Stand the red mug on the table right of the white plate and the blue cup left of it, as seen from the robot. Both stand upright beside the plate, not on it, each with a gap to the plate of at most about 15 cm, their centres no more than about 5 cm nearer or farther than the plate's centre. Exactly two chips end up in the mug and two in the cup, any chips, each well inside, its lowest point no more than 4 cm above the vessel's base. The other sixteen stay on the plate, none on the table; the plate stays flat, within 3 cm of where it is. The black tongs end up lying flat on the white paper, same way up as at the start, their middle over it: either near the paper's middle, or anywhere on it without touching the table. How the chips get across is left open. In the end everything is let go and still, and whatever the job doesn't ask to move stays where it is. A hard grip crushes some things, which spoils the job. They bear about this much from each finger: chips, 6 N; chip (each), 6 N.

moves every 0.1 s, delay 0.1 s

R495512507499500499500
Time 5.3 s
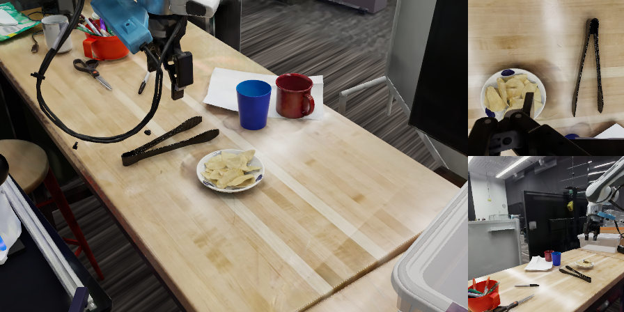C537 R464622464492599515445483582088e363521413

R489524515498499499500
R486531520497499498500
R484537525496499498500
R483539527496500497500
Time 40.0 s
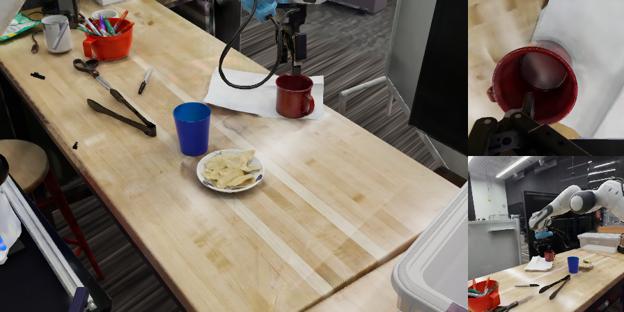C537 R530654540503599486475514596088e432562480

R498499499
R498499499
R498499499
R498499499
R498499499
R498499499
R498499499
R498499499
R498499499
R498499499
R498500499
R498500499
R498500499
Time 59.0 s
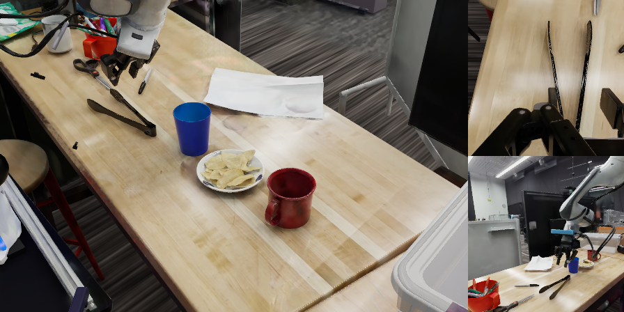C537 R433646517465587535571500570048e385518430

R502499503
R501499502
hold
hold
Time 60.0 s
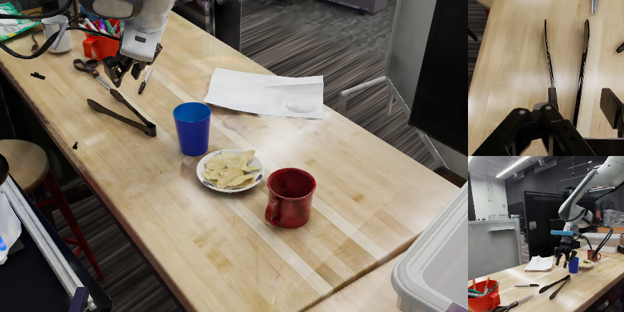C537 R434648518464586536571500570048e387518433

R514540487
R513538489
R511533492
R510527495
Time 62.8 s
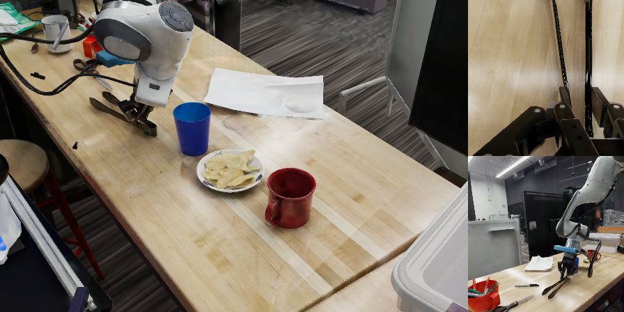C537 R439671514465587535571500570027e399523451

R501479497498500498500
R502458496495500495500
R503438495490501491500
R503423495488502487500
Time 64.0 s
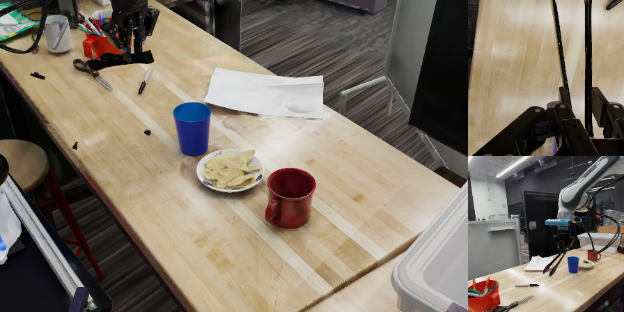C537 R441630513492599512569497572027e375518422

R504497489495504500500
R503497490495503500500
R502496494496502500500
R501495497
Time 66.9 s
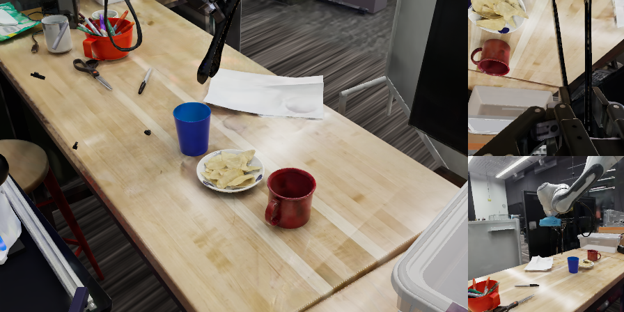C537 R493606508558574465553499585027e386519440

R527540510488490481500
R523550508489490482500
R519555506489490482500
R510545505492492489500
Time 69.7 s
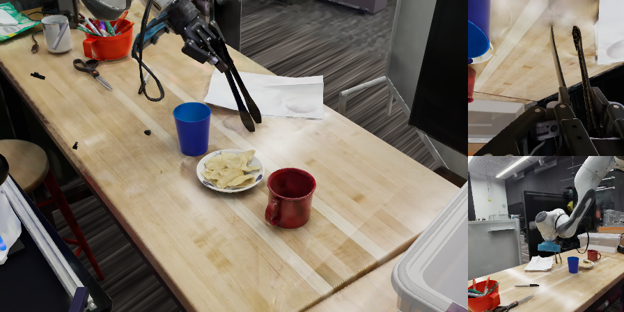C537 R492638517567569473540498592027e399523453

R485510500501495508500
R485511500501495507500
R486510500501495507500
R486510500501495507500
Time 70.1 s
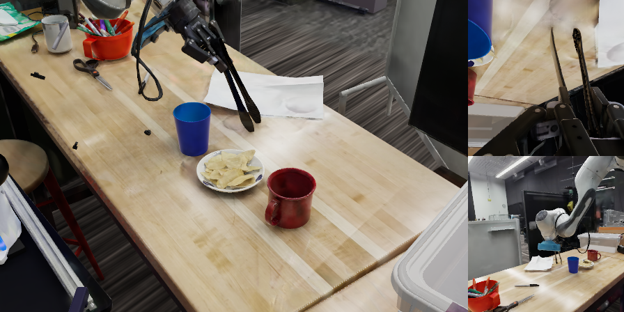C537 R492638517565571473540498592027e398523452

R488508500500495506500
R492505500500496504500
R495502501
R498500501
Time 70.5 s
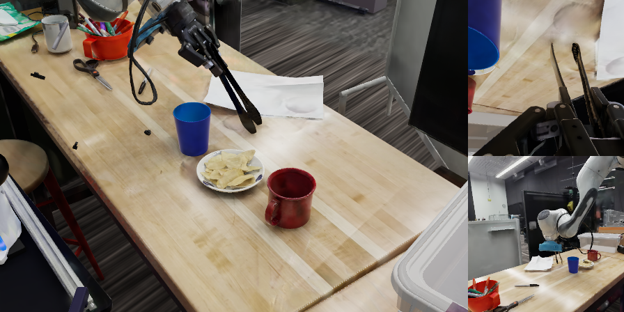C537 R489641516562575476536500593027e398523451

R499499502
R500499502
R500499502
hold
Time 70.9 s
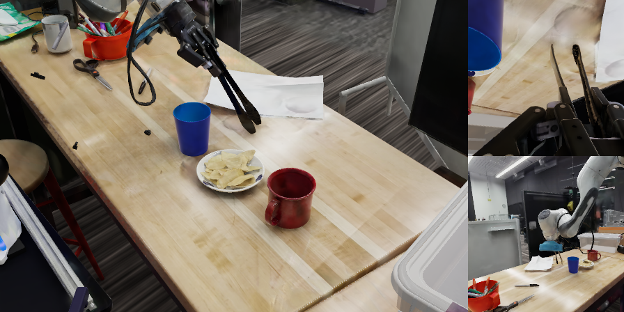C537 R488641516562575477535500594027e397522451

hold
hold
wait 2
R502487489500494502500
R502476478500487505500
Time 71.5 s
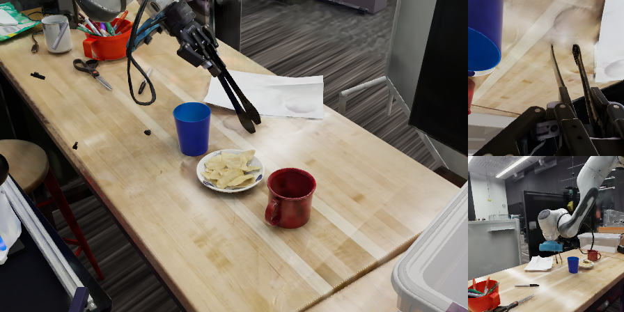C537 R488641517562575477534500594027e396522450

R502465468501481508500
R501459459501478509500
R499458455500476509500
R497461455499475508500
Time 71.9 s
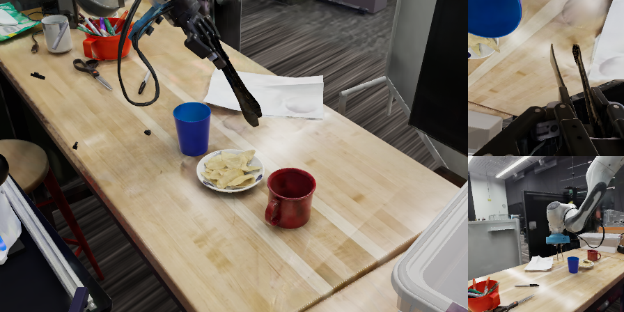C537 R491632510558580488518502598027e390519441

R496468456498475508500
R496474458498475508500
R497481458497475508500
R497486460496475508500
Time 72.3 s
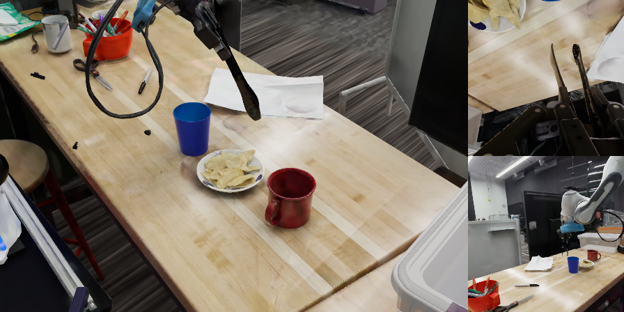C537 R492621497552585500494504600027e379518428

R496493461496475508500
R496497463495475508500
R496500463494475508500
R496501463493475508500
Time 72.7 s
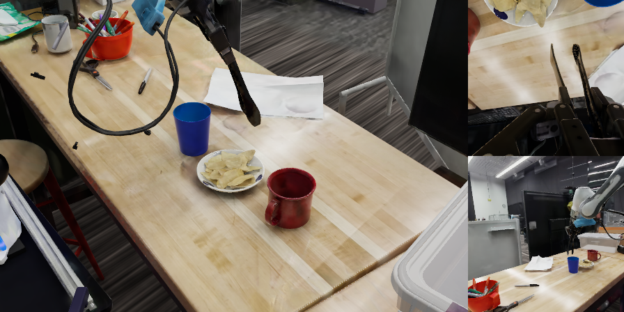C537 R493618485544589509469506595027e376519418

R495502463492475509500
R495501464492475508500
R496500465492475508500
R498498466491475507500
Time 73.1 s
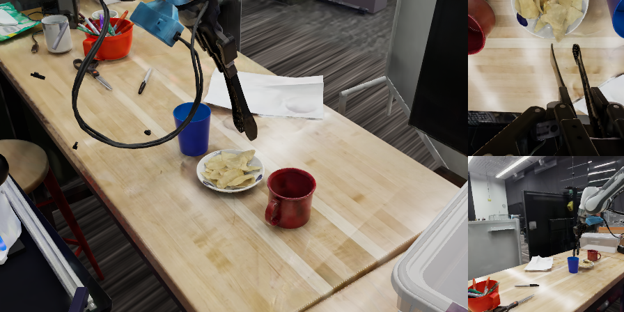C537 R493620474534593513446508584027e375521409

R499497467490476507500
R500497468490476506500
R500496478492483504500
R500496480493484503500
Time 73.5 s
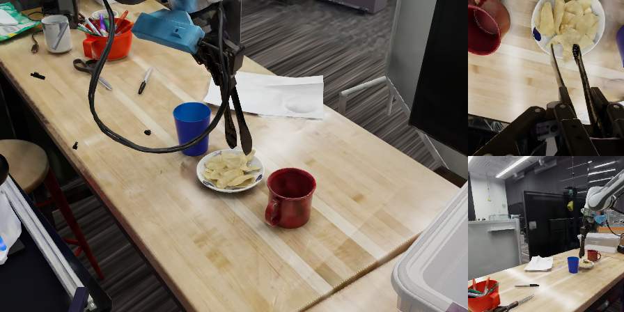C537 R492621465526596513427510568027e375523404

R500496481493485503500
R500496480493486503500
R501495483494490502500
R502494484494492502500
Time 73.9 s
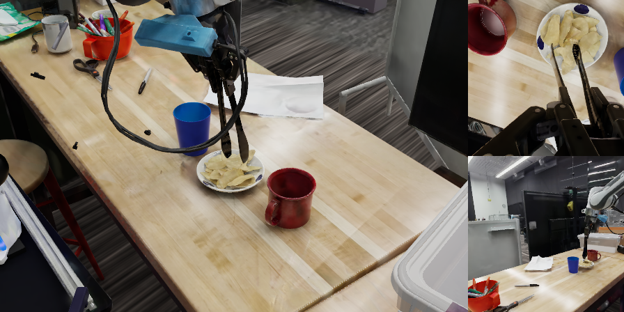C537 R491621460521597513417511555027e376524402

R501494485494492501500
R502494485494492501500
R502494484493492501500
R502494483493492501500
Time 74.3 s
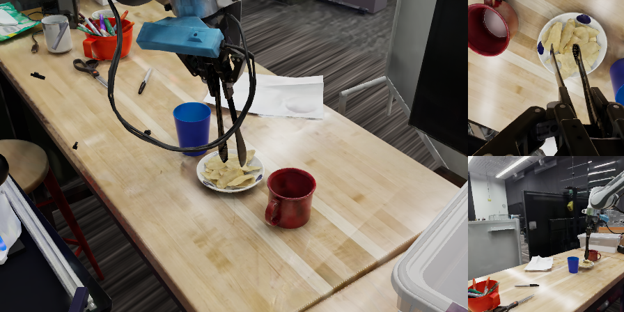C537 R490622458519598512413511548027e376524401

R503494483493493500500
R504494485494495500500
R504494488495498499500
R504493489496499499500
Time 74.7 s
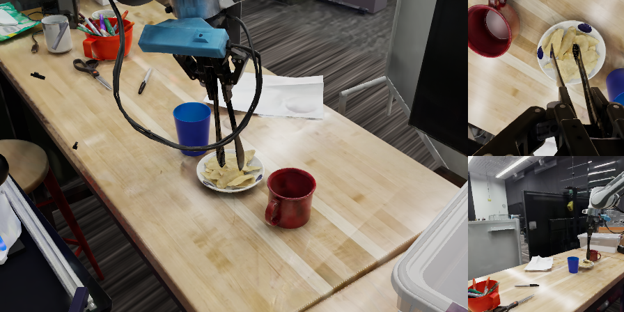C537 R490622456517598511410511541027e375524400

R504493490496500499500
R504493491496500499500
R504494491496500500500
R504494492496500500500
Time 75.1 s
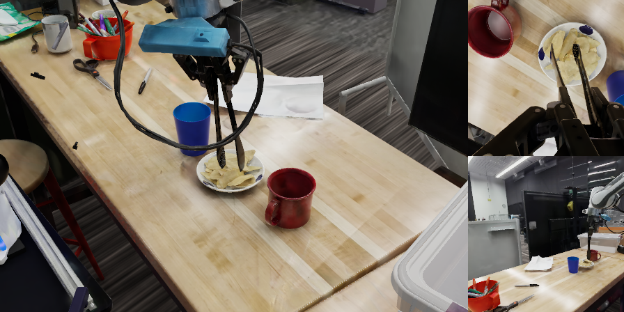C537 R490622455517598510409512540027e375524400

R503496495
R502498498
hold
hold
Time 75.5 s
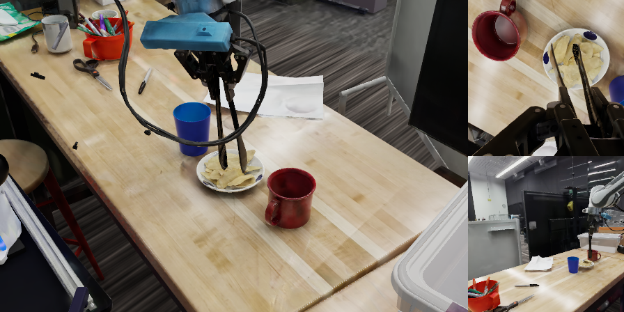C537 R491620453517598507409513539027e375524400

hold
hold
hold
hold
hold
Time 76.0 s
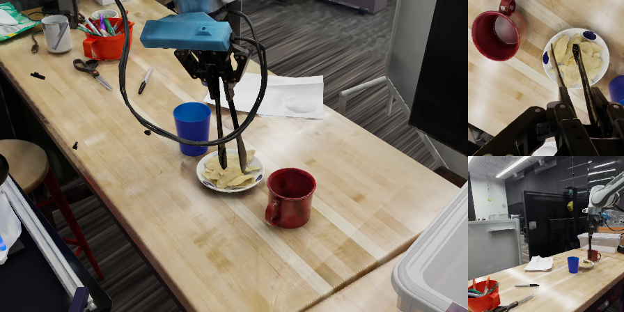C537 R491620453517598507409513540027e375524400

R499504495505503498500
R497507489509504495500
R494511486513505493500
R491512485516505491500
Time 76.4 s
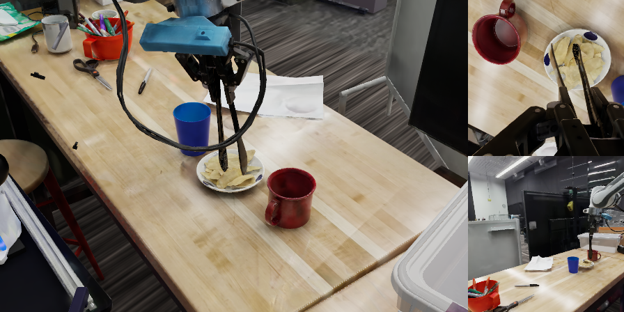C537 R491621452518598509411513543027e375525398

R489509490514504492500
R491508496510502493500
R495507502507500495500
R499505504504499495500
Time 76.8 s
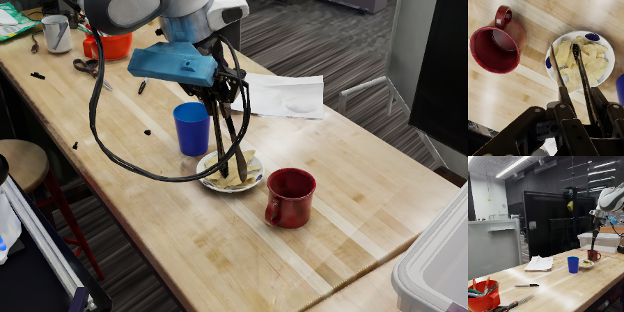C537 R489625448523596518413512549027e370528393

R501506503503499496500
R502507503502499496500
R503508502502499497500
R503509501501499497500
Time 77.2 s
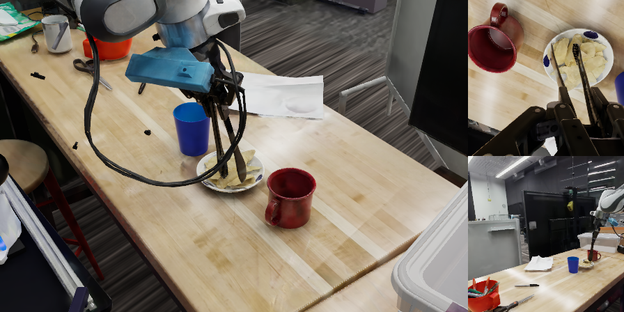C537 R489626448523595519414511549027e370528393

R504510502501499497500
R505511503501498497500
R504508503501498497500
R504506502501498497500
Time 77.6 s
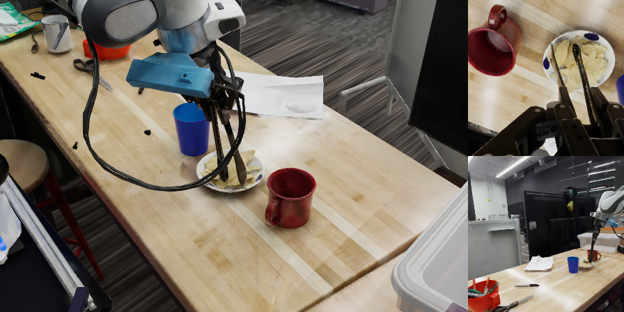C537 R489629448523595519414511549027e371528393

R504503502501498496500
R503502502502498496500
R503502501502498496500
R502502501502498497500
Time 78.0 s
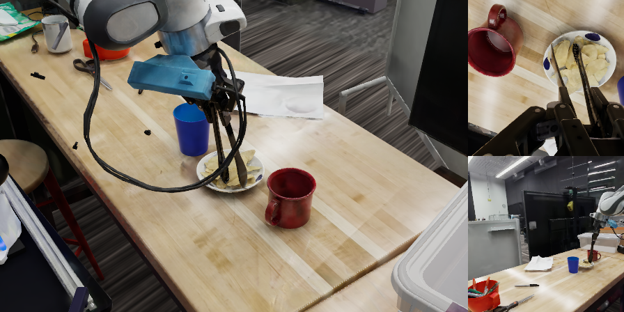C537 R489629449524595519414512549027e372527394

R501502500501498497500
hold
hold
R500500497
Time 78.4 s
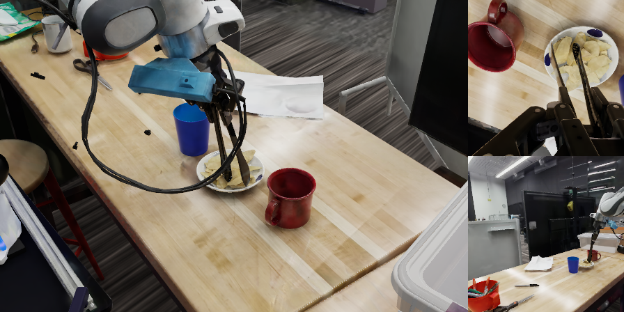C537 R490630450526594521413513548027e372527394

R500500497
R500499498
hold
hold
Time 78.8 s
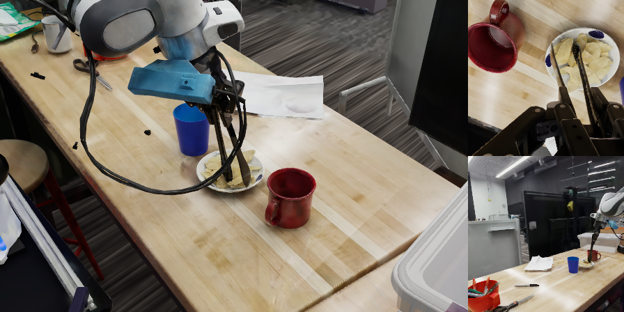C537 R490630449526594521413514548027e371527394

hold
hold
R500499501500500501495
R500500501500500501495
hold
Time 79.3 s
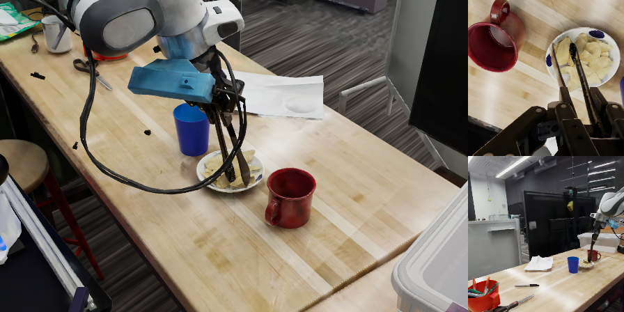C537 R490630449527594521413514548024e371527394

hold
hold
hold
hold
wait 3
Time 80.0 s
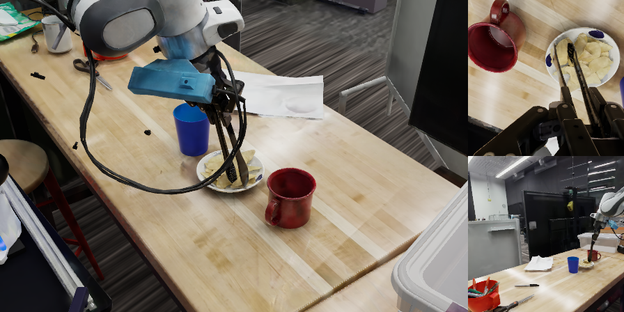C537 R490630449526594521413514548023e371527394

hold
hold
hold
hold
R498493500
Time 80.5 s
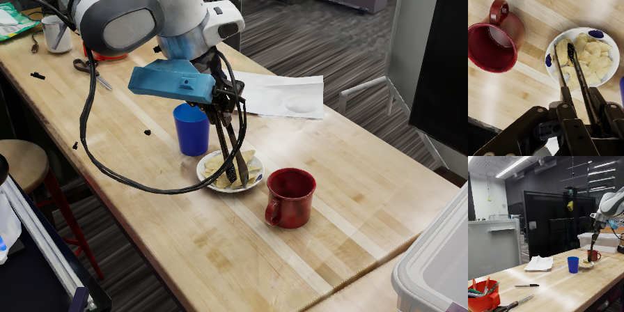C537 R490630449526594521413513548023e371527394

R497487499
R499477500499500501500
R501467501498501502500
R507454504496501504500
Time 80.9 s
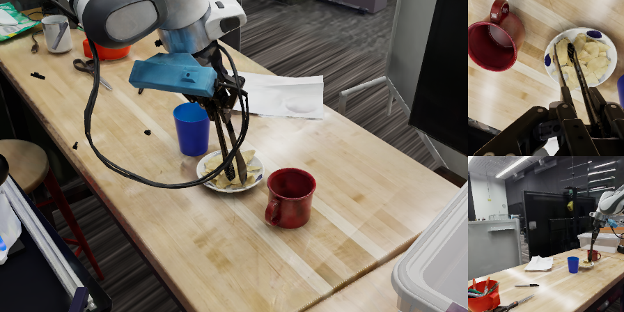C537 R490627449524595519413513547023e371527395

R513444506494502506500
R521438508491502509500
R528435510488502511500
R539450505486503512500
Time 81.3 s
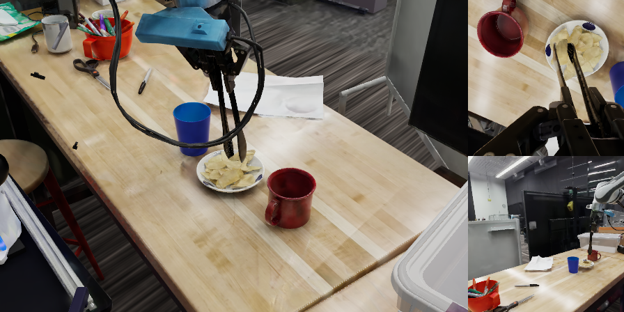C537 R492612451517597514411509545023e373526397

R548466500484503512500
R551481495484502511500
R555497486484502511500
R556506480485502510500
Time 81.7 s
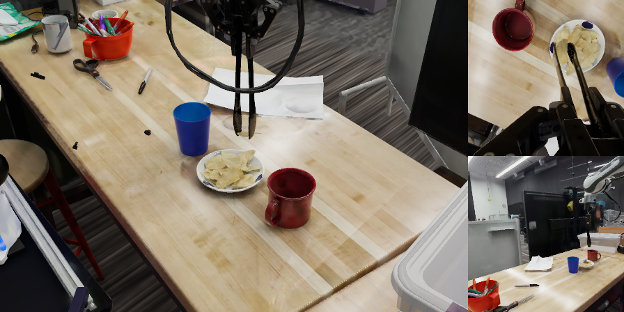C537 R501600454505600504411503545023e385521411

R554510476486502508500
R544508478488502505500
R538507479489502504500
R532505480490502504500
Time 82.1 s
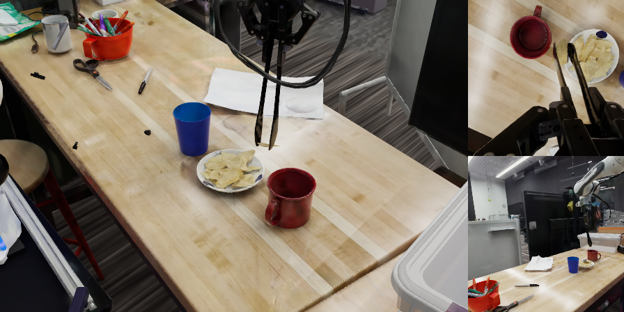C537 R513603452496600495410499544023e398521432

R529504479492502503500
R527504477493502503500
R524503477493503502500
R521503477494503502500
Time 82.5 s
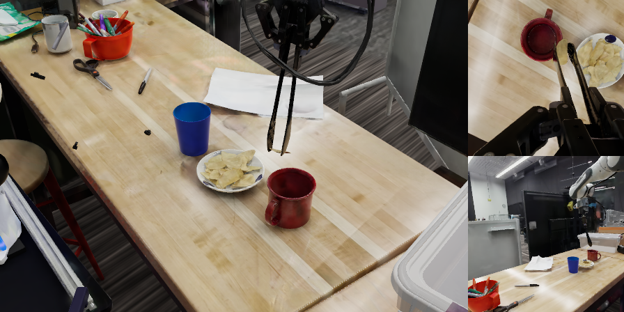C537 R519604451492599489410498544023e406524444

R518502478495503501500
R517502479495503501500
R516502479495503501500
R515502480496503501500
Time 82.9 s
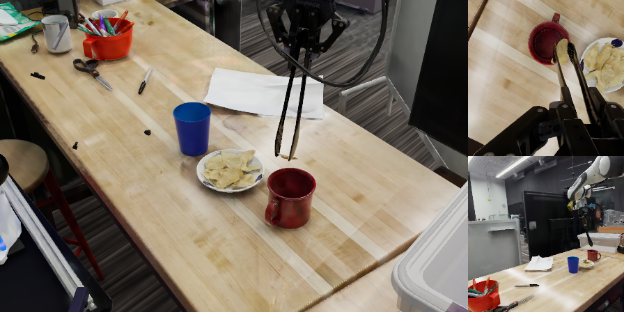C537 R523605449490599486410497544023e410527450

R512501481497503501500
R510501483497503500500
R507500483498503500500
R506499484498503499500
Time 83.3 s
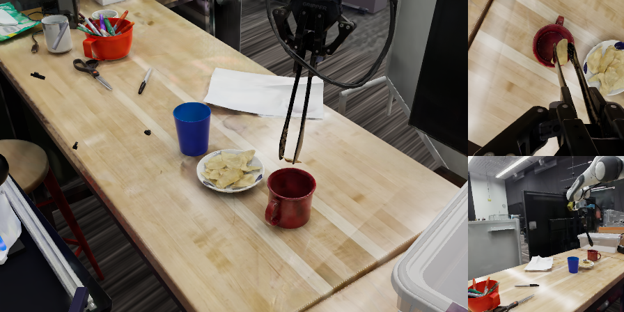C537 R525606448489598484410497544023e413529452

R505499484498503499500
R505499484499503499500
R504499486499503500500
R503500490
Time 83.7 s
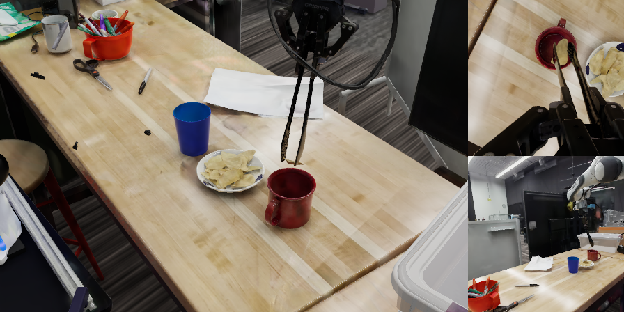C537 R525606446489598484411497545023e413529452

R502500496
hold
R500500502
hold
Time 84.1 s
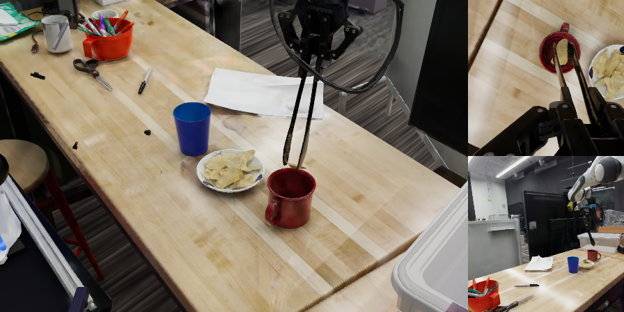C537 R526606444489598484411498546023e414529452

hold
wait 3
R499504497501500499500
R498508495503500498500
R498516495503500498500
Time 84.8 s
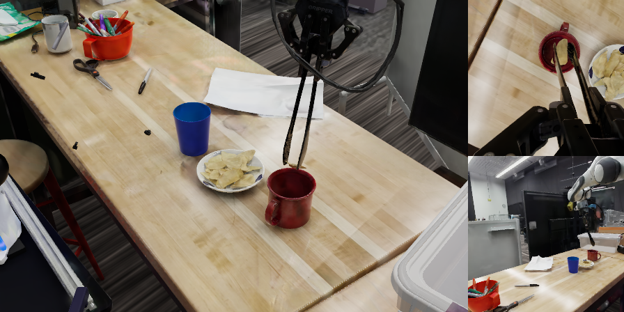C537 R526606444489598483411497546023e415530452

R499524496503500498500
R499533499503499497500
R500537501503499497500
R500536503503499497500
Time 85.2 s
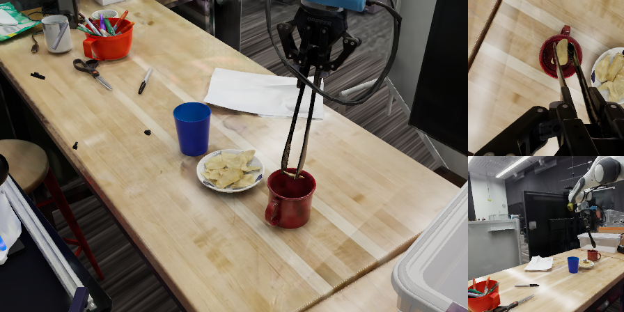C537 R526611442488598483412497547023e415530452

R501533505503499498500
R502528505503499498500
R503524504503499497500
R503520503503499497500
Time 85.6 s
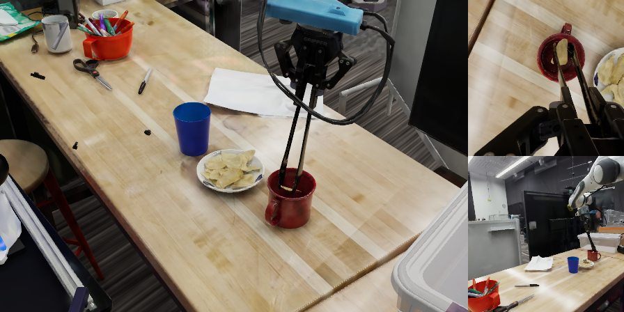C537 R525619443488598484412497547023e415530453

R503518503503499497500
R503517503503499497500
R503517503503499497500
R503517503503499498500
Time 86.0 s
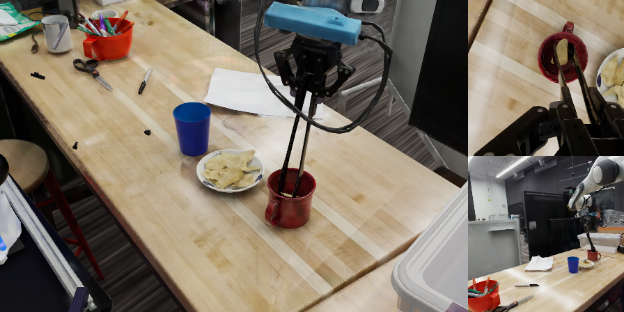C537 R525622443488598484412497547023e416531453

R502515503503499498500
R503512503502499498500
R503509502502499497500
R503507503503499497500
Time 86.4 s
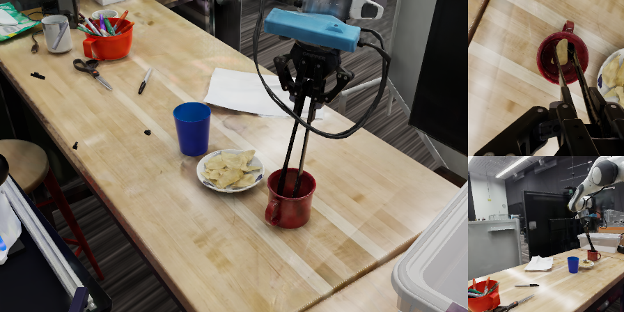C537 R525625443488598483412497547023e416531454

R503507503503499497500
R503507503503499497500
R501506502503499498500
R499503502
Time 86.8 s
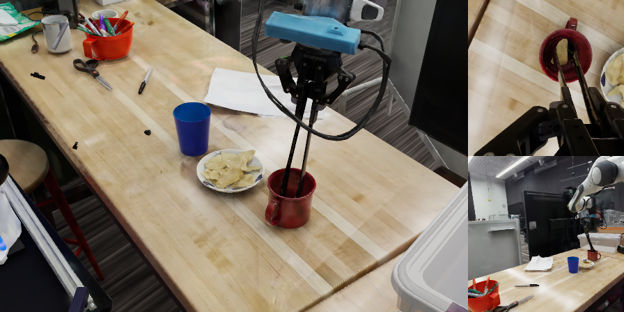C537 R526626443490598484412498547023e417531454

R499501501
R499498502
R499497502
R498497501
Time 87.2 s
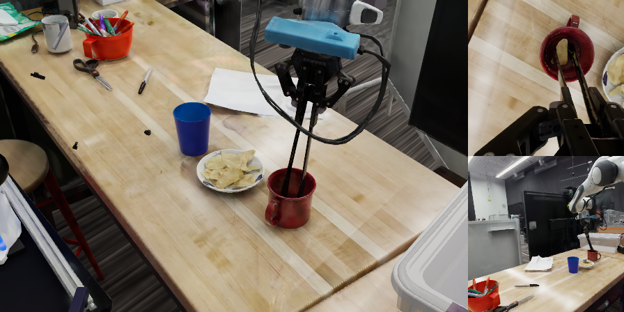C537 R526627443490598485411498546023e416531454

R498498501
hold
hold
hold
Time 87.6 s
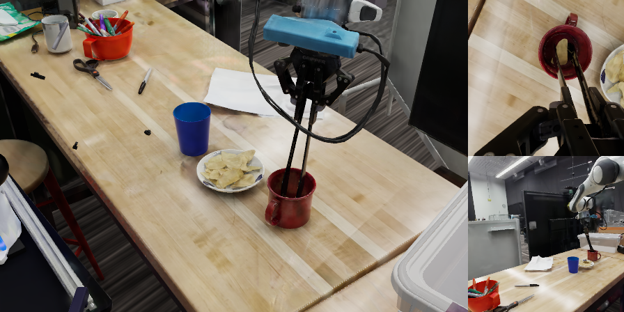C537 R526626444491599487411498546023e416530453

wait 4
R501500498499500500505
R501500498499500500505
R501500498499500500505
hold
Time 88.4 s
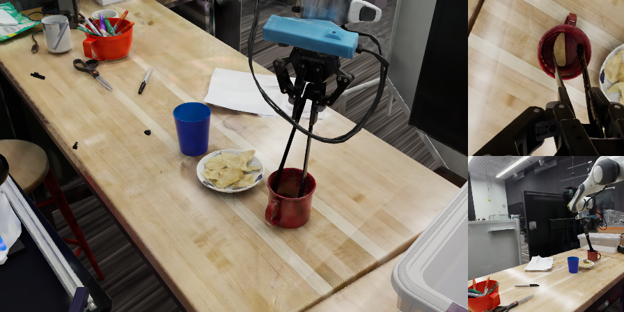C537 R526626444491599487411498546028e416530453

hold
hold
hold
hold
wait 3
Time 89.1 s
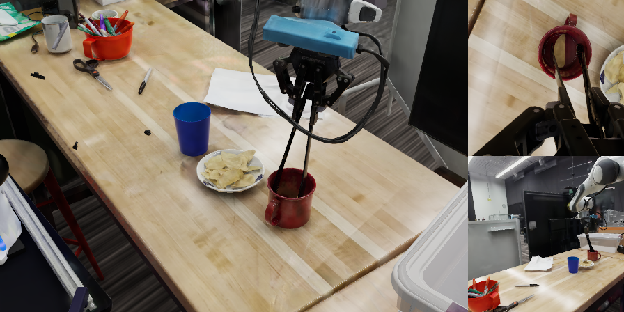C537 R526626443491599487411498546028e416530453

hold
R499477498502501499500
R497454495504502497500
R490434498508503496500
R479421502511504496500
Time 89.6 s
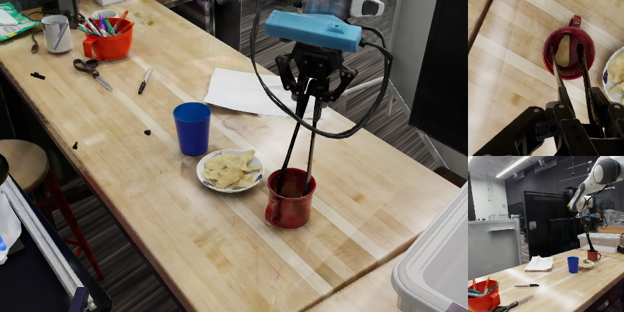C537 R527622442493599486411500546028e414529451

R465437515512505497500
R455460527511505497500
R450483536510504498500
R446501542510504499500
